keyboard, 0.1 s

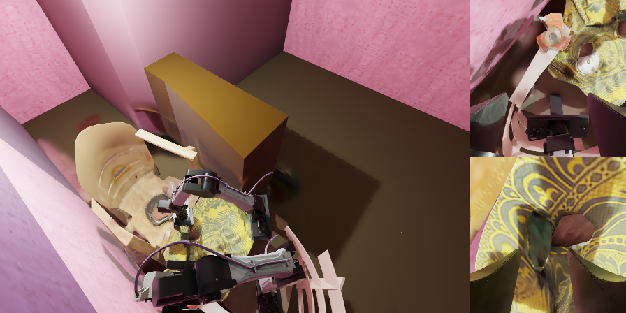R -265 1236 402, -1 100 -8, 99 2 17, 51. L -139 782 71, -49 87 0, -5 -2 100, 87. Camera 1327, 0 82 58, 100 0 0

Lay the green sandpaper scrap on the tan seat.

R> d1 x1
